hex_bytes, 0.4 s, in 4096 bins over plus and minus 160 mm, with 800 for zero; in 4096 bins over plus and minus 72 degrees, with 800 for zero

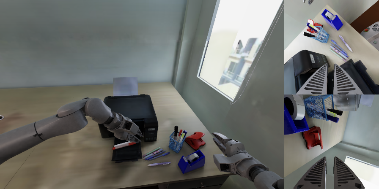R 396 510 415, 6 38 92, -22 -90 38, 24. L -13 528 423, 51 82 25, -36 47 -80, 18. Base. Camera 675, 0 51 86, 100 0 0

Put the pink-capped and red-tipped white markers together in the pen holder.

800800800800800800CC63149AA5C578C816416DA7800800800
